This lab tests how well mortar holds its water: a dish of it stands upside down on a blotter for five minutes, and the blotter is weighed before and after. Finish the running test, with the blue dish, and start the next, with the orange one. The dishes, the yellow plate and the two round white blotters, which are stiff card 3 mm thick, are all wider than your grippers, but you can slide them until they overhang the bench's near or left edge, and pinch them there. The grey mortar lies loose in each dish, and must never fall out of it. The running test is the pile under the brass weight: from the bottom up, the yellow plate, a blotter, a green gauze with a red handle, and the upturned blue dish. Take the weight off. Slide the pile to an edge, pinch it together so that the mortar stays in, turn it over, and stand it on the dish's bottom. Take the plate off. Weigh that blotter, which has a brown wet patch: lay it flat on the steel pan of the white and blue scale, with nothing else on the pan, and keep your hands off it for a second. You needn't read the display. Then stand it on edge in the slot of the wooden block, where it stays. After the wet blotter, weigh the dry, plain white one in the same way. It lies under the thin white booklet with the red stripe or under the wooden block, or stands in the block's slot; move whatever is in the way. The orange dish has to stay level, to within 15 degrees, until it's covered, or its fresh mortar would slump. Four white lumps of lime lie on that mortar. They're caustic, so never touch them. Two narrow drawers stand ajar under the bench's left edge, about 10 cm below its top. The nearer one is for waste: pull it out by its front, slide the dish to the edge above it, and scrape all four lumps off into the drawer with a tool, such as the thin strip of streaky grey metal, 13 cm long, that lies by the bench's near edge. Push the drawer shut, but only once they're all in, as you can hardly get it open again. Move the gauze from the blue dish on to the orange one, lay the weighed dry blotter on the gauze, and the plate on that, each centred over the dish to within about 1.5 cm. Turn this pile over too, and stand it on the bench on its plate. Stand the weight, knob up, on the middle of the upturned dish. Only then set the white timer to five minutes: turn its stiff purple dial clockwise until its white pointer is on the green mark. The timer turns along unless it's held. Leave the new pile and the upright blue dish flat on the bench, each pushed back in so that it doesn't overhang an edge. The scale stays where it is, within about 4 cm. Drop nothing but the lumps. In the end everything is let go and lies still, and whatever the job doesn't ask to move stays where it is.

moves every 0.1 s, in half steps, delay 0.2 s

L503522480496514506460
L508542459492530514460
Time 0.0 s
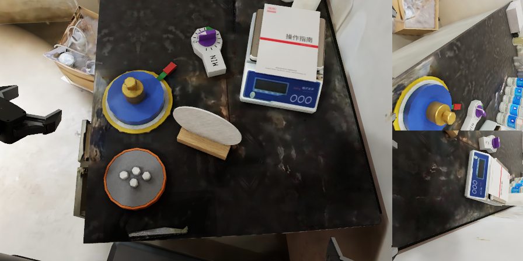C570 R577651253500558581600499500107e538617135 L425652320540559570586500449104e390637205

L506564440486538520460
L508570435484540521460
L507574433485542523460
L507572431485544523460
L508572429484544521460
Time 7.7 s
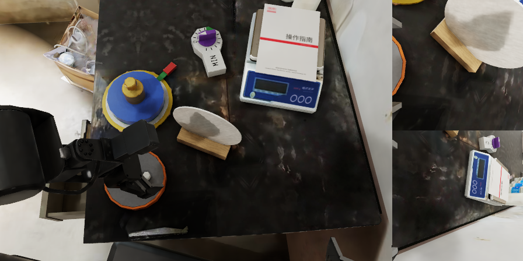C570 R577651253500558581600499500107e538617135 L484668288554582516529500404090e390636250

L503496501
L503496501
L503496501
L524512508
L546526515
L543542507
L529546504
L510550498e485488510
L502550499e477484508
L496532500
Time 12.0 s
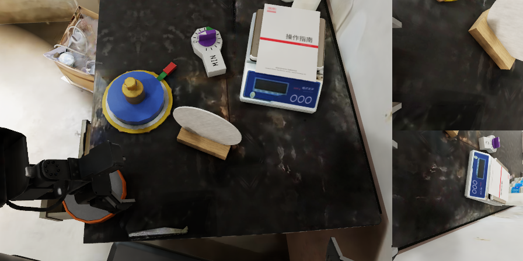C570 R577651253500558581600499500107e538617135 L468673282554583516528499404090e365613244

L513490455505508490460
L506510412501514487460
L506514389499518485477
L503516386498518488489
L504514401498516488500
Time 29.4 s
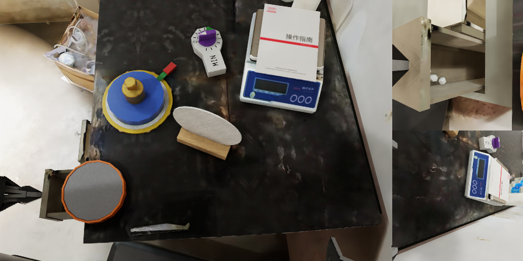C570 R577651253500558581600499500107e538617135 L403713280581559505506501400000e366619234

L563500498
L561496497
L561496497
L566500499
L559496499
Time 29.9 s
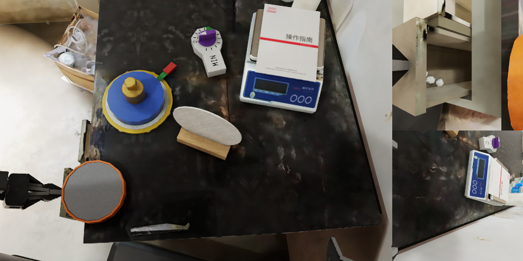C570 R577651253500558581600499500107e538617135 L416713281581559505506500400000e365616235

L557496498e503506490
L556498503e503508490
L558494502
L539494501
L530496502
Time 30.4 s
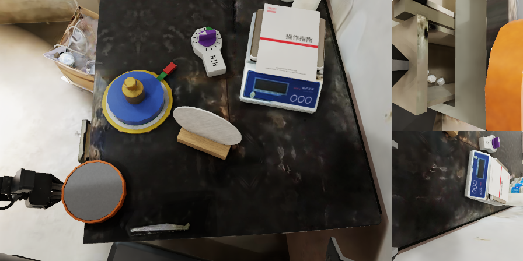C570 R577651253500558581600499500107e538617135 L430713281581559505506500400000e365616234

L531498503
L531496503
L524496502
L518496502
L516498503
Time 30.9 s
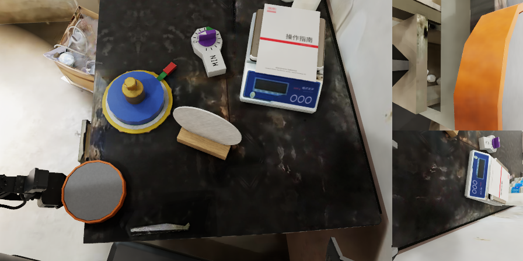C570 R577651253500558581600499500107e538617135 L436713281581558504506500400000e365617234

L518498502
L518496502
L518496502
L515496501
L511498500
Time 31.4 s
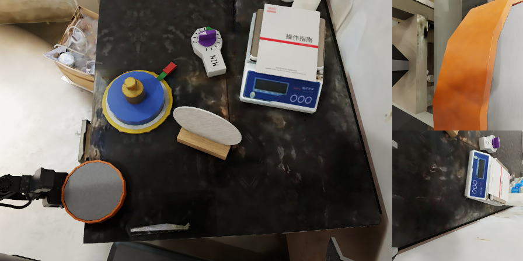C570 R577651253500558581600499500107e538617135 L439713281581558504506500400000e366618234

L507498502
L504498500
L504498500
L504498500
L504498500
L503498501
L503498501
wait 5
L468480499
L432462495
L399446499499498503500
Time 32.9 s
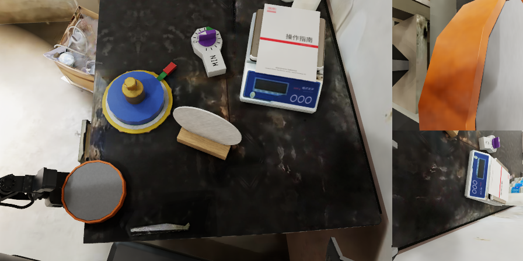C570 R577651253500558581600499500107e538617135 L440710282582557505506500400000e364615235

L393434499498496501500
L423408518500488494500
L454390532500480489500
L480378537501478487500
L486378537500478487500
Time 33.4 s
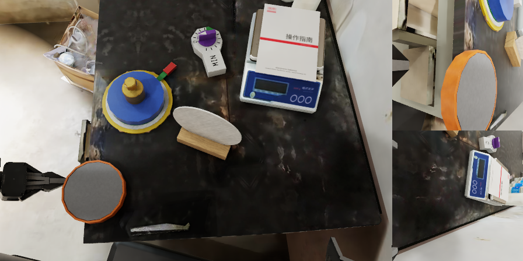C570 R577651253500558581600499500107e538617135 L420688288585551515516502401000e357594242

L510400539498478490500
L530420546498476494500
L569444560497474497540e528440553
L596460575498474501540e523462540
L613470575496476501540
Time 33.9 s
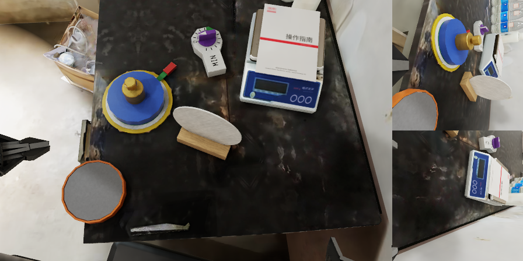C570 R577651253500558581600499500107e538617135 L425663303582544537540501409008e359572258

L616470578498474501533
L613470575500476500520
L601472565500478500510
L561482539500488500500e503532508
L547490523498494501500e515514524
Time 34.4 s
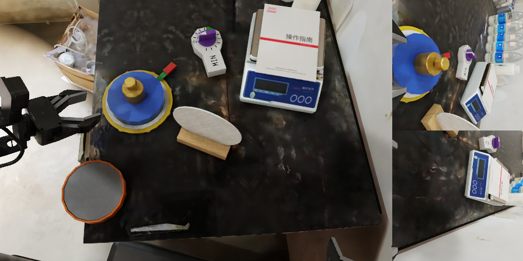C570 R577651253500558581600499500107e538617135 L452657323570546555562501421059e363572264

L540496528498488501500
L533496515
L514506497
L500508496
L499504498
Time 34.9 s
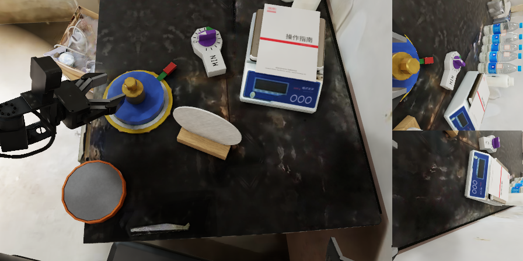C570 R577651253500558581600499500107e538617135 L460654328567545559566500425059e368574272

L500504500
L502504499
L501504497
L499504498
L499506498
L499506498
L499504498
L499504498
L499504498
L519518516
L538530533
L545536535
L540534528
L522522513499502503460
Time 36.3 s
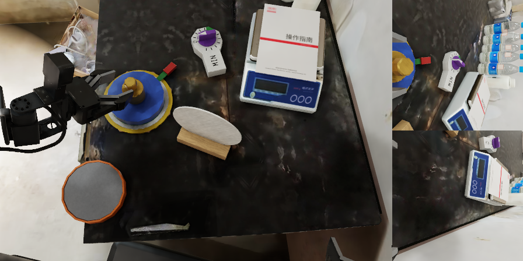C570 R577651253500558581600499500107e538617135 L467659334567545559566500425059e373575278

L507512502499502503460
L499508498498500501460
L499506498498500501470
L499506498498500501475
L499506498501500502475
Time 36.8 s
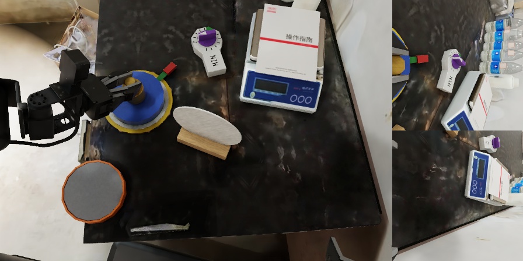C570 R577651253500558581600499500107e538617135 L469660335567545559566500425026e378576282

L499506498501500502475
L499488498
L499472498
L503460501
L508452505
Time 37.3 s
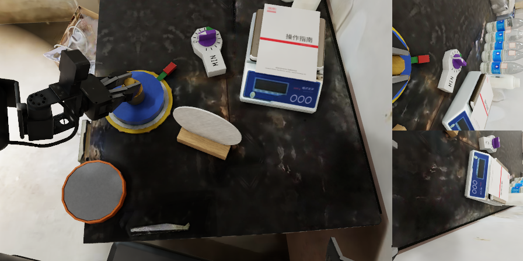C570 R577651253500558581600499500107e538617135 L467659334566548558566500425026e377575281

L507468506
L506484504
L505492502
L506490504
L506490504
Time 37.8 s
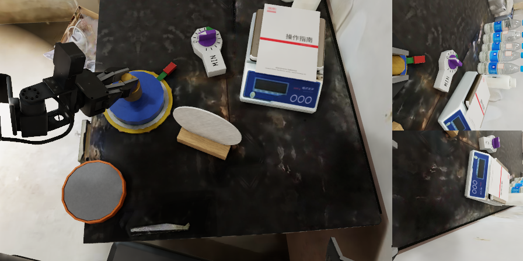C570 R577651253500558581600499500107e538617135 L468655335566547558566500425026e374572279

L505490502e494504496
L505490502e494504496
L508490504
L510492503
L507492502
L508490504
L508490504
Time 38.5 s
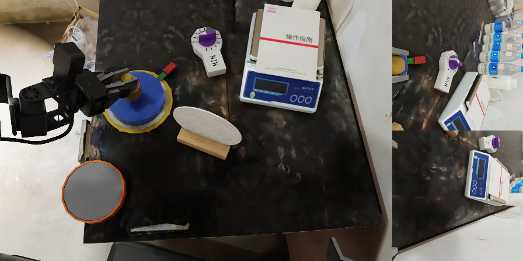C570 R577651253500558581600499500107e538617135 L467655335566547559566500425026e376573280

L508490504
L515492541501494497490
L525494578501486497490
L535494617504480499490
L540500632504476499490
L542498642504474499490
L544500642504474499490
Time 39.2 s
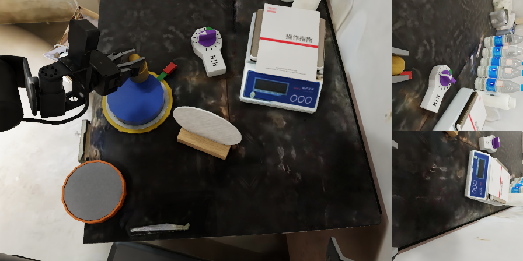C570 R577651253500558581600499500107e538617135 L473656359555547569578500437026e388575288

L540504626504478499490e582540536
L537510610502480499490e576544527
L521534567502486499490
L513550529
L504558505
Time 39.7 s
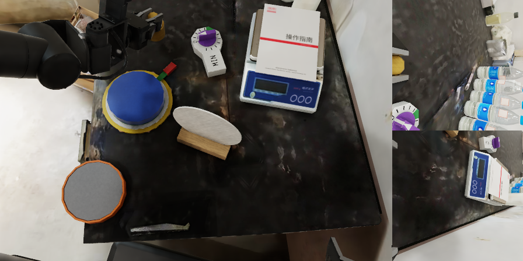C570 R577651253500558581600499500107e538617135 L480661384543546578587500451026e405583296

L501548502
L502518506
L501508502
L499508498498500501527
L501508497498500501527
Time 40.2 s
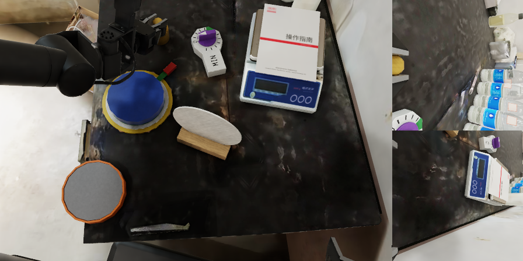C570 R577651253500558581600499500107e538617135 L481668385543545578588500452026e410590297

L501508497498500501523
L500508496498500501508
L499510496
L499510496
L498510494
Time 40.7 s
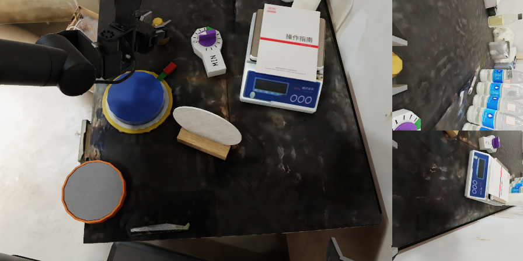C570 R577651253500558581600499500107e538617135 L481667385543545578588500452052e410590297

L498510494
L499510496
L499510496
L499510496
L499510496
L499510496
L498510494
L499508496
L499506496
L499506498
L499506498
L499504498
L499504498
L499504498
L499504498
L499504498
L499504498
L499504498
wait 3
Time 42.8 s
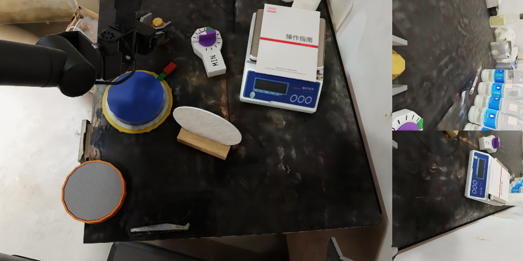C570 R577651253500558581600499500107e538617135 L481668385543546578588500452052e408589297

hold
L487480475
L474460452
L479460433492510507540
L494474419484520514540
L509492414477528519537
L516504415472532523519
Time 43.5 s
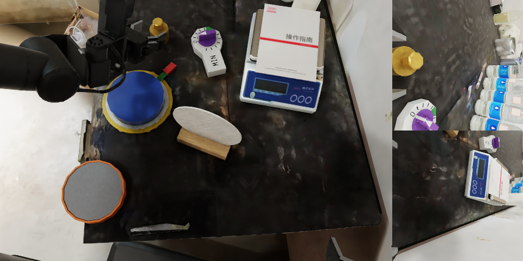C570 R577651253500558581600499500107e538617135 L477665371545554571584502446081e401581295

L519510418471532526508
L520508420473532525500
L518506434479528518500e514468503
L514504450484522514500e514480503
L508500476492510507500
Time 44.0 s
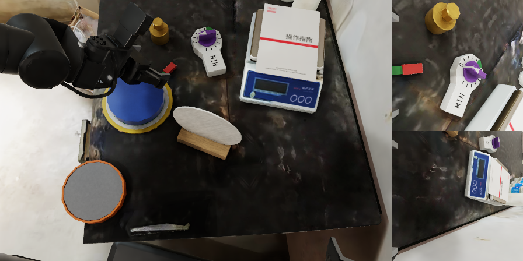C570 R577651253500558581600499500107e538617135 L481669349547578541565501424100e400569295

L508492497
L503492503
L503494503
L503494503
L503494503
L503494503
L503494503
L501496502
hold
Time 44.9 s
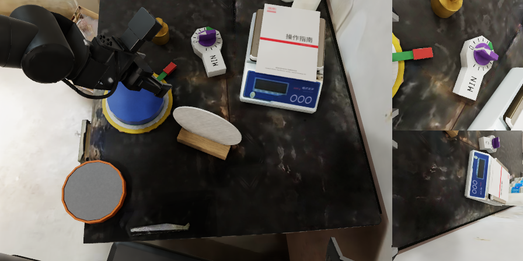C570 R577651253500558581600499500107e538617135 L482669346546581536562500421100e403567296

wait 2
L516512513
L532526524
L535538521
L525542514
L511544507
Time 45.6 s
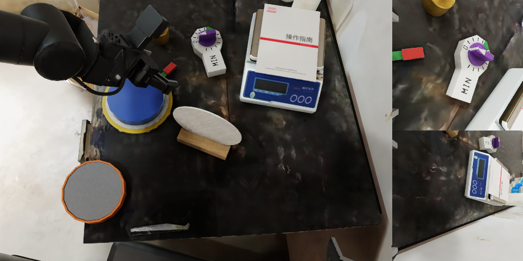C570 R577651253500558581600499500107e538617135 L487673350546581536562500421100e407570297

L504548500
L500550496
L498550494
L496532495
L497516497
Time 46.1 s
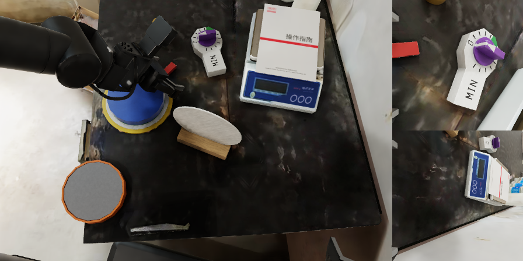C570 R577651253500558581600499500107e538617135 L488683351546581536562500421100e412576299

L493504494
L487504488
L479506484
L475504484
L461504474
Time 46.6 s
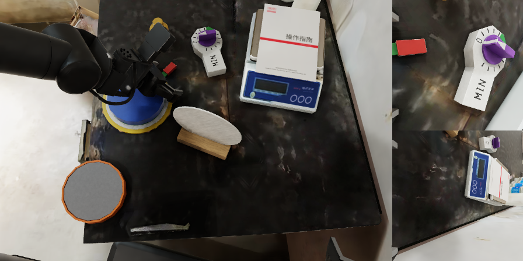C570 R577651253500558581600499500107e538617135 L486684349546581536562500421101e409577298

L450506467
L444508463
L443510461
L462510473
L466510476
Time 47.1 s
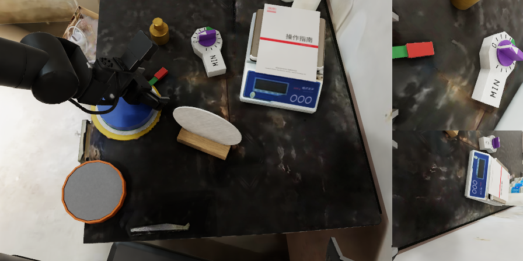C570 R577651253500558581600499500107e538617135 L476683343547580537562500421101e400576295

L464510473e465506485
L461510474e461506482
L476510481
L479512482
L476512481
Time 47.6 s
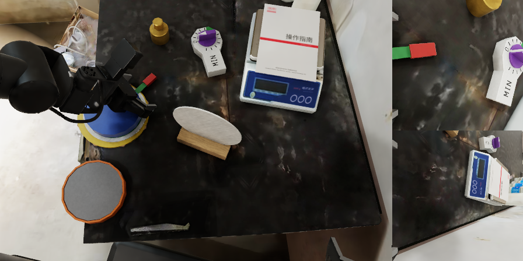C570 R577651253500558581600499500107e538617135 L471683339547580537562500421102e393576292

L476512481
L479512482
L479512482
L477512483
L477512485
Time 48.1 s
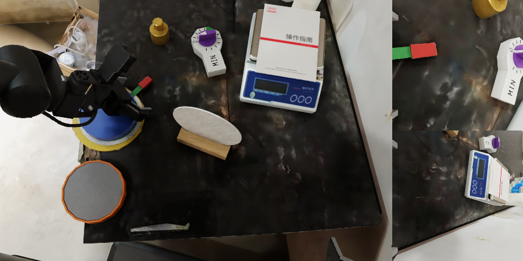C570 R577651253500558581600499500107e538617135 L468683337547580537562500421102e391575291

L480512486
L485512488
L488512490
L488512492
L488512492
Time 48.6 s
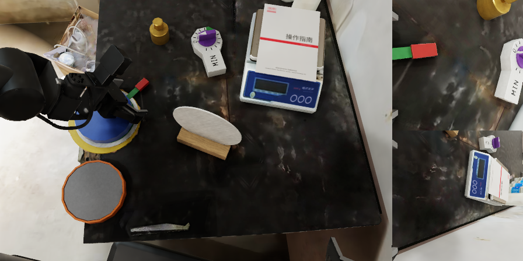C570 R577651253500558581600499500107e538617135 L466683336547580537562500421102e389574290

L488512492
L490512491
L490512491
L490512491
L490512491
L490512491
L490512491
L490512491
L490512491
L497484497
L503458501
L513444512
L519442516
L484450491504500482460
L451454467508500465460
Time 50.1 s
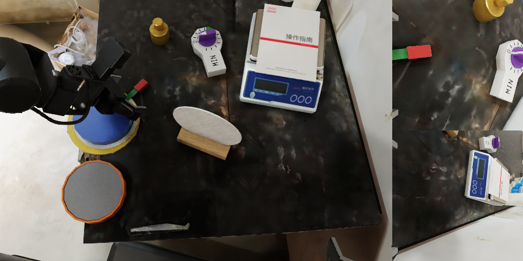C570 R577651253500558581600499500107e538617135 L467674336548580536561499421097e381573282

L415464442507496455462
L412456435507494449482
L412464441500490449494
L419470449494488449500
L428482461486486452500
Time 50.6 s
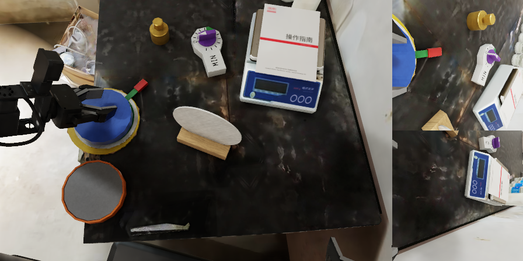C570 R577651253500558581600499500107e538617135 L449665322573556539559480422056e362579260

L431496470481484456500
L437506474476484458500
L438514472470484458500
L441516473468486461500
L443516472470486460500
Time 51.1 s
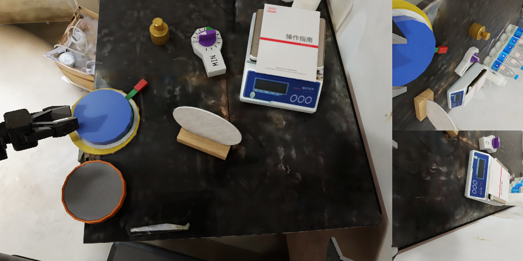C570 R577651253500558581600499500107e538617135 L433663313586530541551442436056e354590236

L445516473468484461500
L446518475468484461500
L462522484466488461500
L478530491465490464500
L500534504463494465500
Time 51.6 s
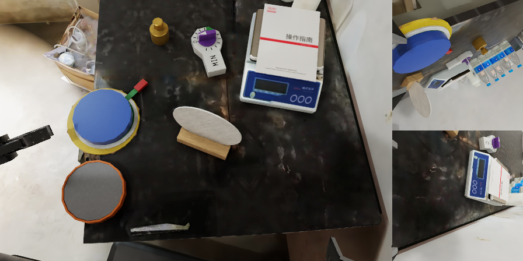C570 R577651253500558581600499500107e538617135 L421668306588510546529411465056e355595232

L513540512462496465500
L522534520465496470500
L523530521471496474500
L512516515484498485500
L502504512
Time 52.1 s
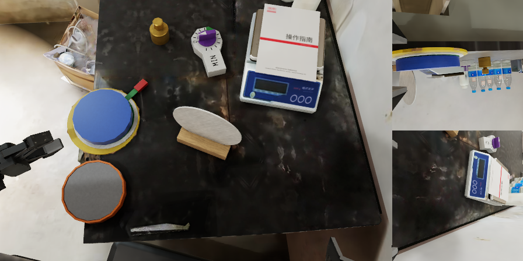C570 R577651253500558581600499500107e538617135 L424677306588501548502400498056e359606233

L496498508
L498498505
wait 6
L517500511
L533502520
L542500521
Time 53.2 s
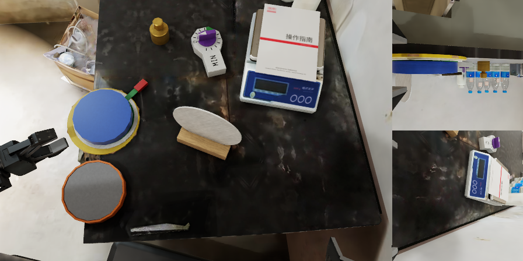C570 R577651253500558581600499500107e538617135 L426678309588501548500400500056e362612234

L544498520
L539498520
L536498517
L520498508
L509498501
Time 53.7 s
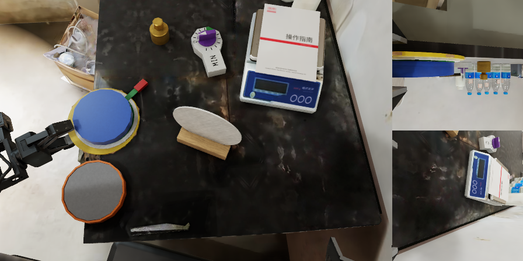C570 R577651253500558581600499500107e538617135 L434678314587500548500400500056e364615235

L504500499500502500460
L502500499500502500460
L501502497500500500460
L501502497500500500470
L501502497500500500469
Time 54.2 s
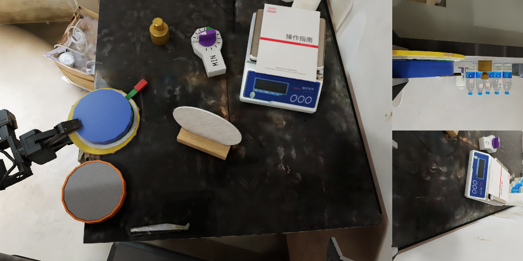C570 R577651253500558581600499500107e538617135 L435678314588500548500400500032e364616235

L501500497500500500469
L501480497
L501460497
L499468498
L501490497
hold
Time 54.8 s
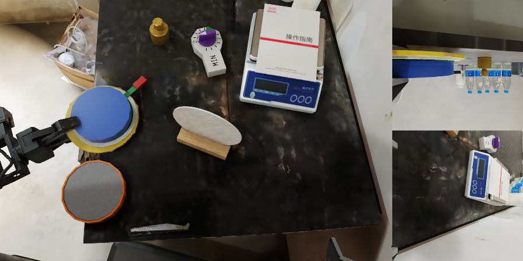C570 R577651253500558581600499500107e538617135 L435673314588500548500400500032e362612235

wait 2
L515456499
L525414499
L532390499
L532396495
L523440494527502516490
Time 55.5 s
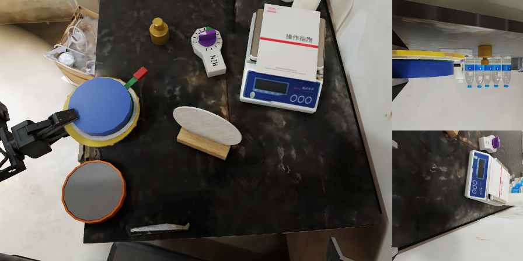C570 R577651253500558581600499500107e538617135 L439657315587500549500400500032e358604234

L512484491552502530490e498510467
L500502494559500532490e505534456
L499494503561500531490
L501492504563500532490
L503494501563498532490
